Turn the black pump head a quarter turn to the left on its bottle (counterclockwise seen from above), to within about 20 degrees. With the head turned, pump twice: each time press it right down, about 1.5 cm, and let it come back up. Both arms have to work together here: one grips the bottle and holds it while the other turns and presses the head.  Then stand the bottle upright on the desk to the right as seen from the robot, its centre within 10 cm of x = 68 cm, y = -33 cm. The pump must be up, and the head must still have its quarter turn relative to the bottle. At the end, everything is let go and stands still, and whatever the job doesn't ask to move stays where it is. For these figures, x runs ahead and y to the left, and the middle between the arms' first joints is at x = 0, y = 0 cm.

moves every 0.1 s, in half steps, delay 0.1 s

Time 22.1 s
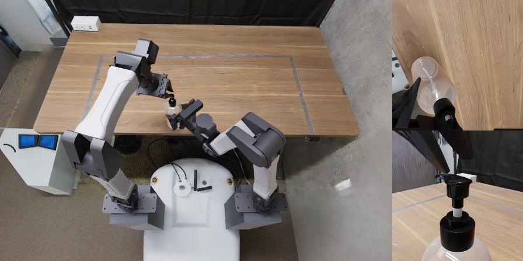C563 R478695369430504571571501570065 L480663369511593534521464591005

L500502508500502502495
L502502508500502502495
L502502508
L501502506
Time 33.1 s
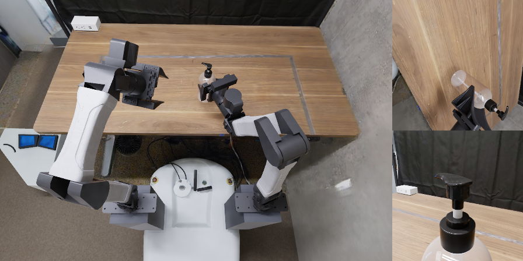C563 R514680398457499590590501543065 L477642357520582553519444580074

R545544541486508495490
R543552541483508496490
R551548552485510495490
R540544540485506495490
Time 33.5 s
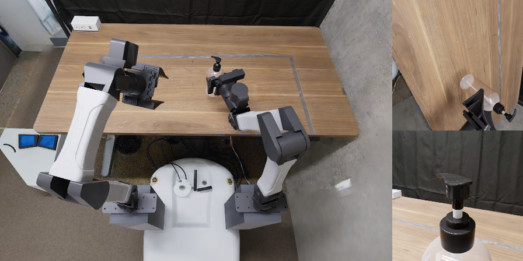C563 R523680405464499593593501536065 L477642357520582553519444580074

R545544541485508497490
R546546545485508497490
R554548555485510497490
R540550540483506498490
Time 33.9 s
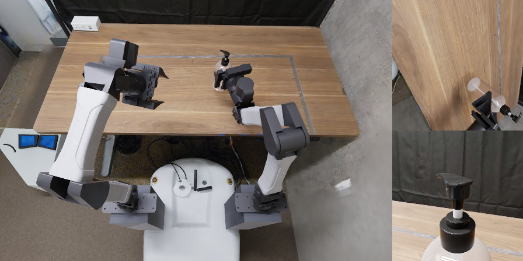C563 R532679413471498596596501529065 L477642357520582553519444580074

R547548540483508498490
R545548543483508498490
R556548555483512498490
R542552539483508498490
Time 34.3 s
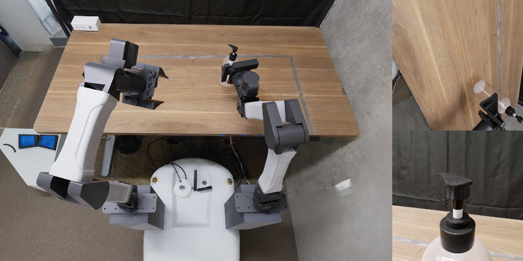C563 R540679420478498598598501522065 L477642357520582553519444580074

R549554540483510498490
R551556543483510498490
R561554558484514500490
R549552542484510500490
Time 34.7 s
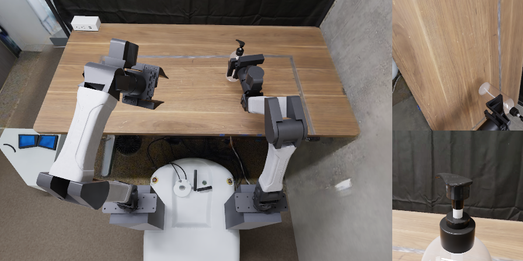C563 R548679427484498599599501516065 L477642357520582553519444580074

R553552541484512500490
R556554544482514500490
R565554557484516500490
R555558540482514500490
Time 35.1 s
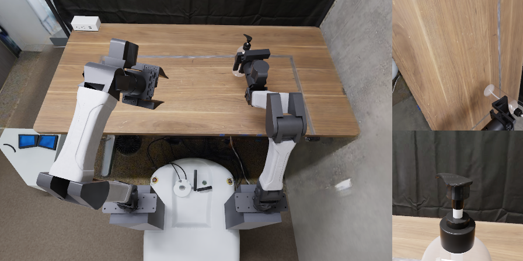C563 R556678435490498599599501510065 L477642357520582553519444580074

R561562539482516500490
R562562545482518500490
R564560553482518502490
R572564553482520502490
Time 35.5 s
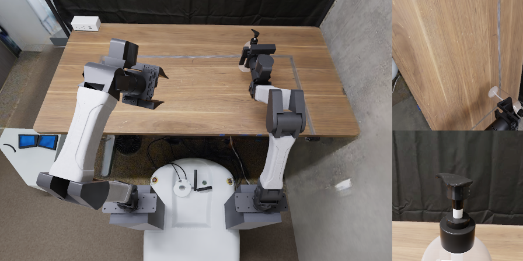C563 R564679442497498600600501503065 L477642357520582553519444580074

R573570546482520502490
R555572534480516503490
R539586524480510503490
R525592517480506503490
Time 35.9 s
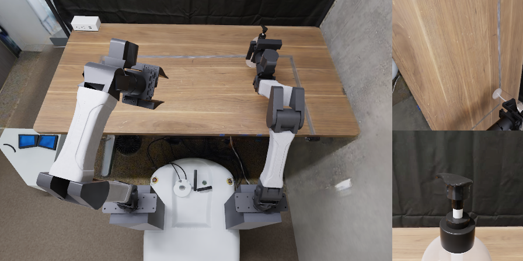C563 R573680448505498600600501495065 L477642357520582553519444580074

R520592514482504502490
R517590510484504502490
R514580507486504501490
R512568505490502500490
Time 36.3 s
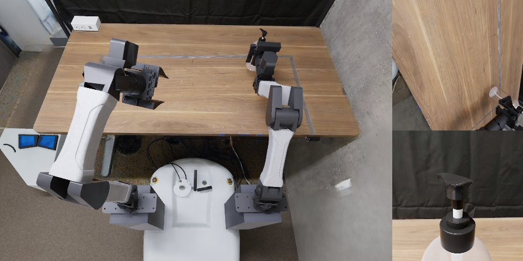C563 R574688449506502600600501494065 L477642357520582553519444580074

R509560504492502502490
R509550504494502501490
R509550504494502501490
R511552504
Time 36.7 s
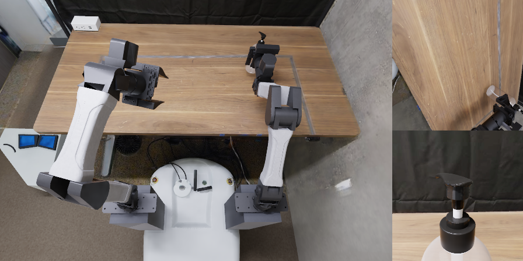C563 R574691449506504600600501494065 L477642357520582553519444580074

R511552504
R509548504
R509544502
R509540502
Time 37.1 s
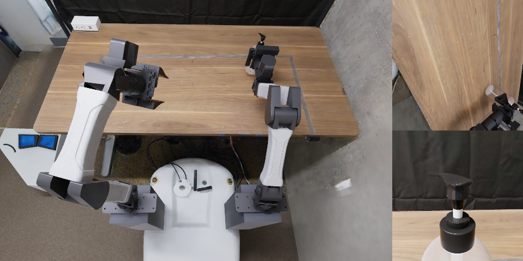C563 R575692450506504600600501494065 L477642357520582553519444580074

R509538502
R509538502
R509536502
R504524501
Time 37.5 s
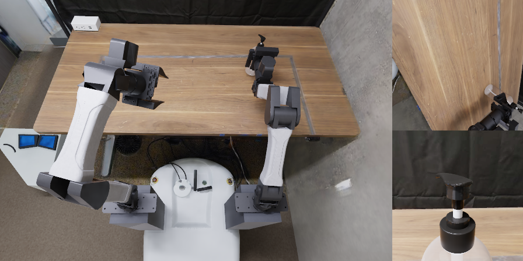C563 R575694450506504600600501494065 L477642357520582553519444580074

R504522499
R502524500494502501490
R501522498494502501490
R501522498494502501490
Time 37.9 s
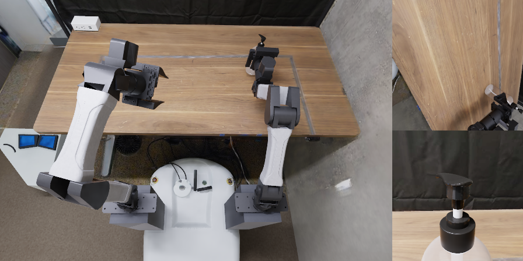C563 R575694450506503600600501494065 L477642357520582553519444580074

R501522496492500502490
R501522496492500502490
R501522496492500502490
R501522496494500499490
R501520496494500499490
R501520496494500501490
R501520496494500501490
R501520496494500501490
R501520496494500501490
R501520498494500499490
R501518498494500501490
R501518498494500499490
R501518498494500499490
R501518498494500499490
R500518498494500499490
R500518498494500501490
R500516498
R500516498
R500516498
R500516498
R500516498
R500516498
R500516498
R500514498
R500512498
R500512498
R500512498
R500512498
R500512498
R500512498496500499514
R500512498496500499511
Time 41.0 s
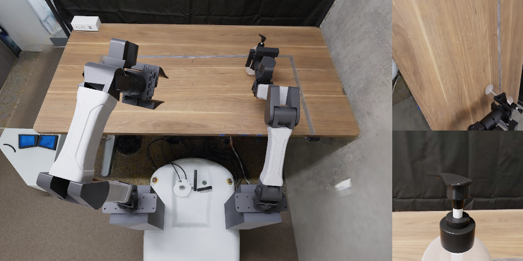C563 R575694450506503600600501494065 L477642357520582553519444580074

R500512498496500499510
hold
R494432508520500497500
R493372522538500497500
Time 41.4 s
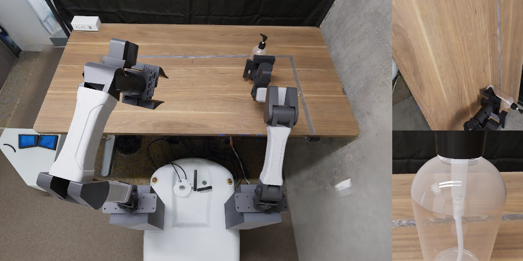C563 R576714446507525597600501492074 L477642357520582553519444580074

R494358528542500496500
R496360528542500496500
R499364521542500496500
R497380513538498497500
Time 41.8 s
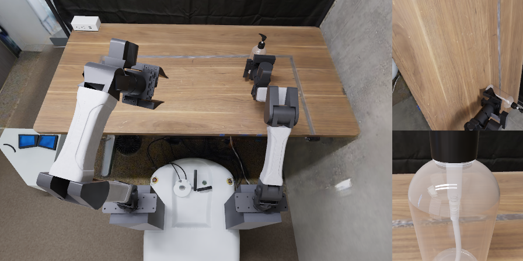C563 R577708447508520598600501492074 L477642357520582553519444580074

R494412491530498497500
R493448469522498499500
R492474440514498499500
R491478428512498499500
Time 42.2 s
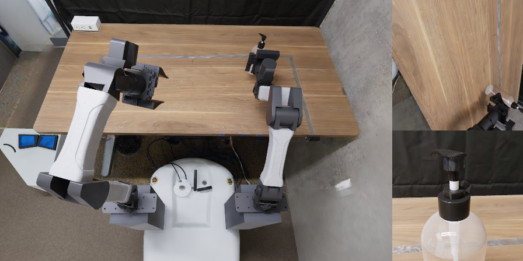C563 R576699443508513599600501492074 L477642357520582553519444580074

R492472448514498499500
R493450461520498499500
R494440466522498499500
R493444461518498498500
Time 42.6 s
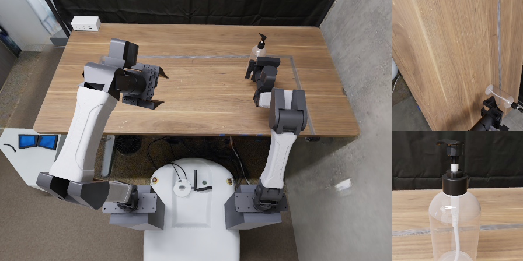C563 R576699433508514599600501492074 L477642357520582553519444580074

R493452469516498498500
R493452469516498498500
R494454465514498499500
R495462468512498499500
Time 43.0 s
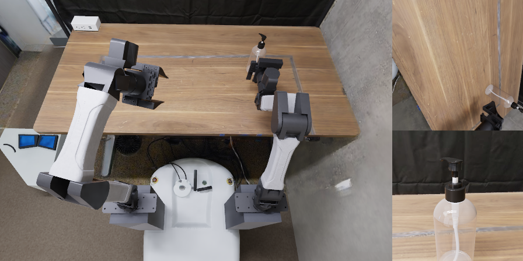C563 R575694427508512599600501492074 L477642357520582553519444580074

R495464479514498499500
R495474489512498499500
R495486495510498500500
R495490497510498500500
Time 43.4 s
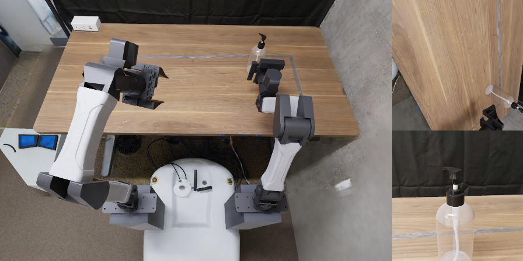C563 R575691425508511599600501492074 L477642357520582553519444580074

R496488499510498500500
R495488497510498500500
R496488499510498500500
R496488499510498500500
R497486503510498500500
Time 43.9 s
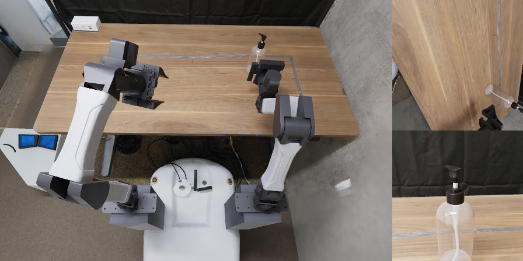C563 R575691424508509599600501492074 L477642357520582553519444580074

R497488503508498498500
R497494503
R496502501
R498508499
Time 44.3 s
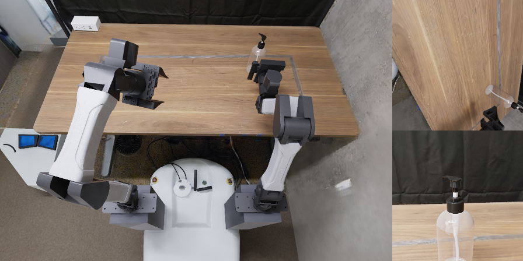C563 R575688425508505600600501492074 L477642357520582553519444580074

R498510499
R498510499
R498508500
R498508500
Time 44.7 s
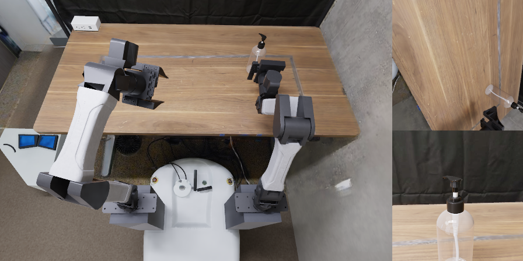C563 R575688425508505600600501492074 L477642357520582553519444580074

R498508500
R498508500
R498508500
R498508500
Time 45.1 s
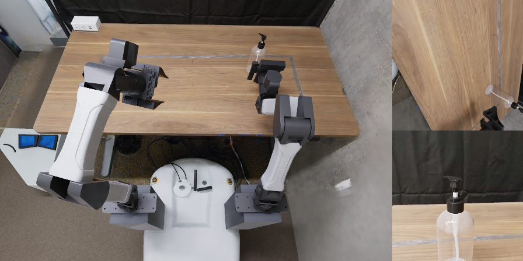C563 R575688425508505600600501492074 L477642357520582553519444580074

R498508500
R498506500
R498506500
R498506500
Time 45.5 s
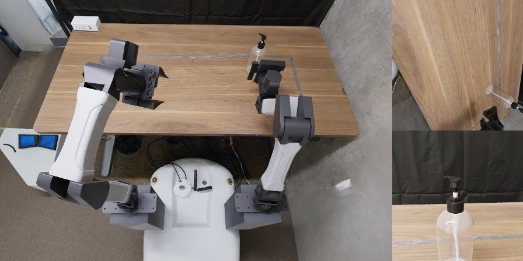C563 R575688425508505600600501492074 L477642357520582553519444580074

R498506500
R498506500
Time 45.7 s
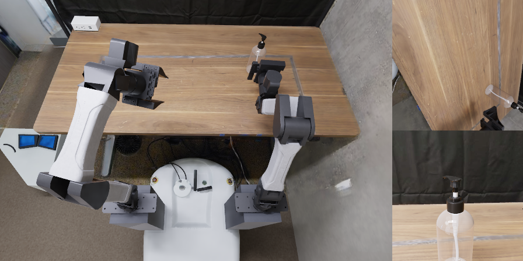C563 R575688425508505600600501492074 L477642357520582553519444580074

done
